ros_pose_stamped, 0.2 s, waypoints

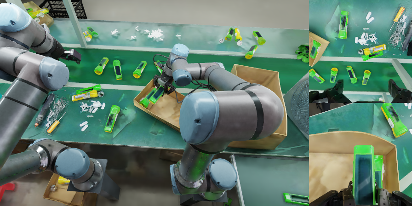R 456 -35 139, -4 27 -96, 51 84 21, 40. L 372 370 420, 46 1 -89, -3 100 0, 88. Camera -176 -35 936, 57 3 -82, 7 -100 1
right_pose: {position: {x: 0.4556, y: -0.0354, z: 0.1392}, orientation: {x: -0.257, y: -0.957, z: -0.125, w: 0.054}}
right_gripper: {position: 0.0401}
left_pose: {position: {x: 0.3723, y: 0.3702, z: 0.4196}, orientation: {x: -0.014, y: 0.972, z: 0.003, w: 0.236}}
left_gripper: {position: 0.0876}

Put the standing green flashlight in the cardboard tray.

right_pose: {position: {x: 0.4500, y: -0.0319, z: 0.1386}, orientation: {x: -0.261, y: -0.955, z: -0.127, w: 0.055}}
right_gripper: {position: 0.0000}
